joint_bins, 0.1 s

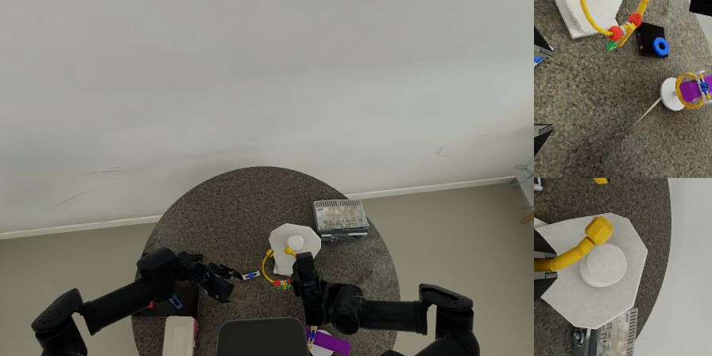R joints -45 -56 93 -126 -82 3 -68, 382 -138 177, 73 4 -68, 11 -99 6, 12. L joints -44 55 -77 -110 0 5 -55, 323 81 157, -15 -56 -82, -81 54 -22, 63. Camera 48 -6 1388, 48 -3 -88, -4 -100 1

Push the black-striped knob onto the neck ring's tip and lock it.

133 128 128 129 135 118 123 0 132 128 130 134 136 122 132 163
